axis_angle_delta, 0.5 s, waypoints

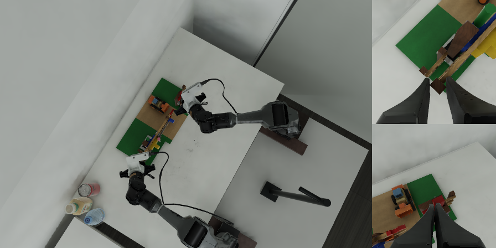R 462 -143 196, 64 -34 -69, -48 -88 -1, 0. L 493 190 137, 35 -38 -86, -74 -67 0, 19. Camera 291 131 1440, 8 -14 -99, -86 -50 0

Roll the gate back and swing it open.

right position: -0.4 0.3 -0.6; rotation: -0.04 0.92 -0.38 1.7; gripper: 0.0
left position: -0.2 0.8 -0.1; rotation: 0.43 0.66 -0.61 0.9; gripper: 1.8
